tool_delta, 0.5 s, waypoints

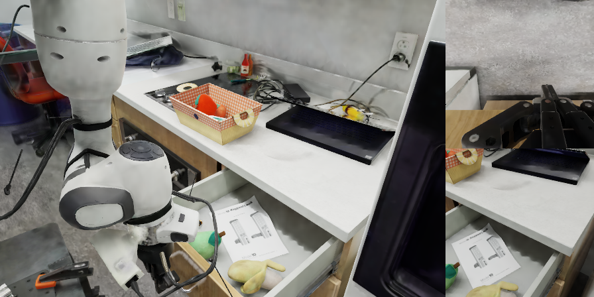R -134 609 443, 0 100 0, -65 0 76, 0. Camera 695, 0 51 86, 100 0 0

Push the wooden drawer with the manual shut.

R501500498500500500499
